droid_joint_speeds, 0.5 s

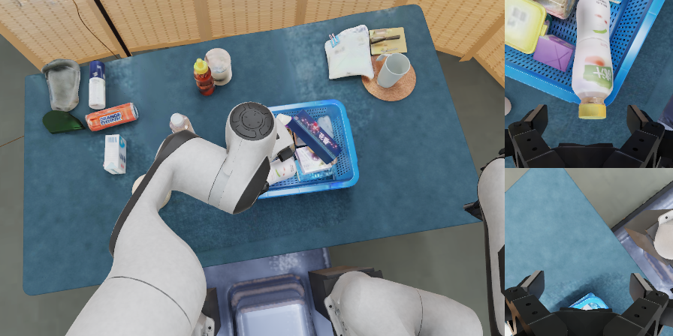R joints -24 -53 -13 -150 -10 98 55, 213 -441 369, 1 0 -100, -76 65 -1, 85. L joints -22 -14 -14 -144 -2 130 -10, 358 2 223, 1 3 -100, -93 -36 -2, 78. Camera 152 25 1044, 25 -4 -97, -16 -99 0

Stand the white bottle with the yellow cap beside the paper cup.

[0.00, 0.00, 0.00, 0.00, 0.00, 0.00, 0.00, 0.00, 0.02, 0.00, -0.02, 0.01, -0.01, -0.01, 0.01, 0.08]
